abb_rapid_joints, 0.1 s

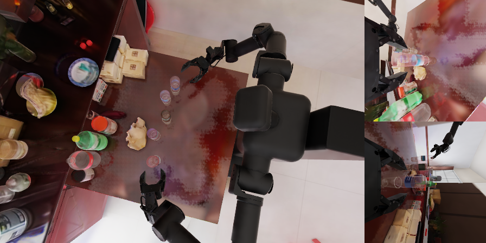R joints 9 -60 36 -80 -53 -49 37, 377 -259 160, 63 78 -6, 78 -63 0, 80. L joints -3 97 -17 -112 -125 -15 45, 406 315 239, 25 -62 -74, 92 38 0, 79. Camera 275 207 1349, 4 -16 -99, -97 -24 0
T_ROB_R: MoveAbsJ [8.5,-59.8,36.4,-80.0,-53.4,-48.8,37.1], vmax, fine, tool0;
T_ROB_R: g_MoveTo 79.9;
T_ROB_L: MoveAbsJ [-3.2,96.8,-17.4,-112.1,-125.4,-15.0,44.5], vmax, fine, tool0;
T_ROB_L: g_MoveTo 79.3;

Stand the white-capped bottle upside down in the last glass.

Stop;
